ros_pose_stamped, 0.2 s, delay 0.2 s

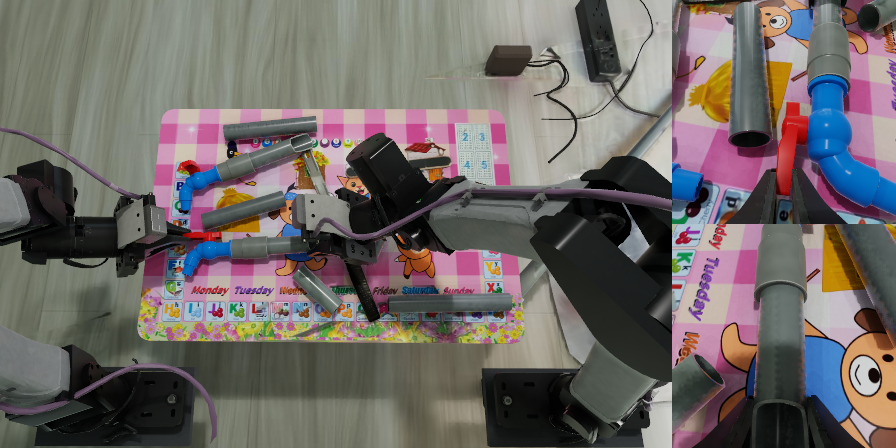R 221 37 21, -12 73 -67, 99 8 -9, 26. L 228 238 24, 14 -83 -54, -98 -20 4, 8. Camera 55 7 715, 27 0 -96, 0 -100 0
right_pose: {position: {x: 0.2209, y: 0.0373, z: 0.0205}, orientation: {x: -0.633, y: -0.659, z: -0.244, w: 0.323}}
right_gripper: {position: 0.0264}
left_pose: {position: {x: 0.2281, y: 0.2377, z: 0.0237}, orientation: {x: 0.684, y: -0.549, z: 0.361, w: 0.318}}
left_gripper: {position: 0.0077}

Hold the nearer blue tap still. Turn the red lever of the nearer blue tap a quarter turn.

right_pose: {position: {x: 0.2209, y: 0.0373, z: 0.0214}, orientation: {x: -0.634, y: -0.659, z: -0.244, w: 0.323}}
right_gripper: {position: 0.0228}
left_pose: {position: {x: 0.2324, y: 0.2361, z: 0.0420}, orientation: {x: 0.743, y: -0.600, z: 0.235, w: 0.182}}
left_gripper: {position: 0.0035}
